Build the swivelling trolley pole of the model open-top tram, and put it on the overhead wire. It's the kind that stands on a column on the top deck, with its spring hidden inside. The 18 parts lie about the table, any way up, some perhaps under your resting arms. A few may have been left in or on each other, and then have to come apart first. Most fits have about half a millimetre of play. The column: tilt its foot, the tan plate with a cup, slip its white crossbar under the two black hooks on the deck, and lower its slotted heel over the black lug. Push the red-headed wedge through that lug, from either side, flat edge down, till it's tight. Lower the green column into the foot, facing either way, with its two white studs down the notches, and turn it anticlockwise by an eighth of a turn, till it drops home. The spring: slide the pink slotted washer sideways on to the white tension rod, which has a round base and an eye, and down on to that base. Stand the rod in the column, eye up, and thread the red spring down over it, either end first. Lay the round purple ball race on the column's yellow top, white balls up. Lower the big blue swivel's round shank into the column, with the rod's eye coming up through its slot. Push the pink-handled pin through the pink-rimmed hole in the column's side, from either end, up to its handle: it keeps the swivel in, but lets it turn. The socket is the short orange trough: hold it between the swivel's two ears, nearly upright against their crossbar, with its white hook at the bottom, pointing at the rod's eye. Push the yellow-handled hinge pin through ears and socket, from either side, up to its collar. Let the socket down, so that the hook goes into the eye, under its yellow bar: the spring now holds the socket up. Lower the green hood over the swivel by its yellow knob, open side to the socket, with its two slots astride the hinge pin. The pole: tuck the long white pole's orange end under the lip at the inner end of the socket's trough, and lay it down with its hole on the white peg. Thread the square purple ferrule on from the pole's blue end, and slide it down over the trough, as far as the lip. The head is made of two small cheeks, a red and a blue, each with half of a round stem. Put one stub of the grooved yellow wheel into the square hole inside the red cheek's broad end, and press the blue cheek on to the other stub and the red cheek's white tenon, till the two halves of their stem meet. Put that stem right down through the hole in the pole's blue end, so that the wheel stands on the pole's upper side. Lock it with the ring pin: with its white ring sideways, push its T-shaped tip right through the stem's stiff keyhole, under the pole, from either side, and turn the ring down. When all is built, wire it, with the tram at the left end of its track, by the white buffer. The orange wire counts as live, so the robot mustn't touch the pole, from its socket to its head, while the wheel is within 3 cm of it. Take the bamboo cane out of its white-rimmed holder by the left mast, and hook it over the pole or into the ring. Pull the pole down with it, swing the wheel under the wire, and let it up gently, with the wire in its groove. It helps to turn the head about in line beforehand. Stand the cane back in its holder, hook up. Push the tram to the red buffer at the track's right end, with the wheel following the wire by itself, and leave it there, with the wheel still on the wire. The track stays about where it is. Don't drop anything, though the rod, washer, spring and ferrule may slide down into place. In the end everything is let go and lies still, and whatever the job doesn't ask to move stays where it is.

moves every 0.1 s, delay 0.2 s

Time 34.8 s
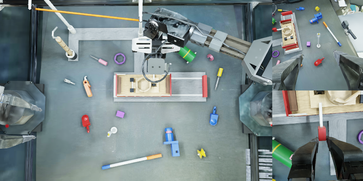C585 R510698294501595470400502502014 L435638241580558483479500402058

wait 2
R499499498
R499499497500499500490
R499499494
R499499492
R499498491
R499498488
R499499488
R499499488
R499499489
R499499488
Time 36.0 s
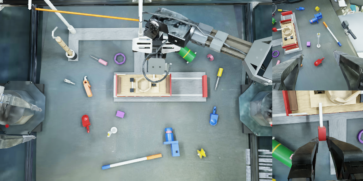C585 R510698294501595470400502502014 L435638241580558483479500402058

R499499489
R499499488
R499499490
R499499494
R500500498
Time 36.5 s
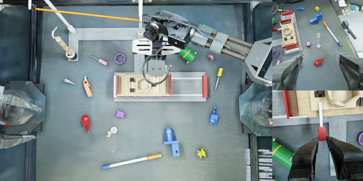C585 R510698292501595470400502502014 L435638241580558483479500402058

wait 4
R500499499
R500499499499500500490
R500499498
R500499497
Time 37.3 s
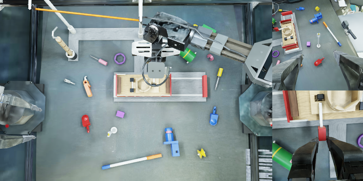C585 R510698291502595470400502501014 L435638241580558483479500402058

R500500498
R500499498
R500498498
R500499497
